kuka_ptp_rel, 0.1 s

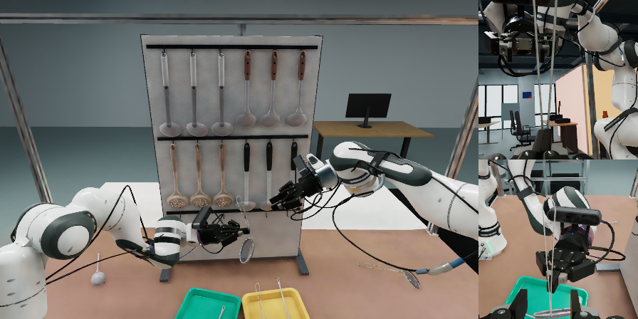R joints 33 -19 -5 -118 55 119 -82, 411 -113 553, -2 84 -55, 100 2 -1, 42. L joints -12 15 -22 -121 -110 94 142, 402 -17 443, -24 -93 30, -97 23 -6, 3. Camera -394 -2 1057, 92 1 -38, 2 -100 0

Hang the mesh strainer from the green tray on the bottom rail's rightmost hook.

R: GRIP(42.7)
L: PTP_REL {A1 -0.04, A2 0.05, A3 -0.01, A4 0.04, A5 -0.07, A6 -0.03, A7 0.14}
L: GRIP(0.1)
